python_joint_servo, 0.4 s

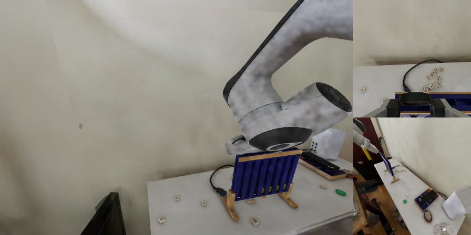R joints 96 42 -58 -134 150 180 -43, 448 160 273, 63 -12 -77, -18 -98 0, 31. Camera 139 542 531, 89 -35 -31, -37 -93 0
arm.servo_j([1.670, 0.735, -1.017, -2.332, 2.614, 3.142, -0.742])
arm.gripper.move(0.031)

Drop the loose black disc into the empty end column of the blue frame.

arm.servo_j([1.687, 0.785, -1.007, -2.342, 2.544, 3.112, -0.619])
arm.gripper.move(0.028)
